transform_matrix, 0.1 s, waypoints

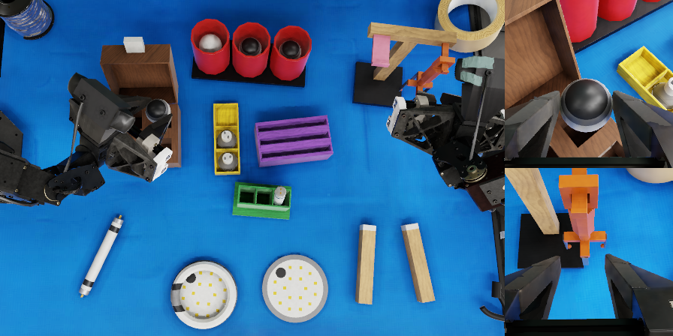R 71 -273 133, 74 -9 -67, -12 -99 -1, 31. L 60 138 101, 65 -54 -54, -62 -78 3, 36. Camera -145 21 757, 17 -4 -98, -1 -100 4
right matrix: 0.663 -0.121 0.738 0.071 -0.086 -0.993 -0.085 -0.273 0.743 -0.007 -0.669 0.133; gripper: 0.031
left matrix: 0.443 -0.620 0.647 0.060 -0.315 -0.784 -0.535 0.138 0.839 0.034 -0.543 0.101; gripper: 0.036

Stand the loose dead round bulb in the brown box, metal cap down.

right matrix: 0.664 -0.121 0.738 0.071 -0.086 -0.993 -0.085 -0.273 0.743 -0.007 -0.669 0.134; gripper: 0.032
left matrix: 0.439 -0.619 0.652 0.062 -0.313 -0.785 -0.535 0.137 0.842 0.031 -0.538 0.102; gripper: 0.030
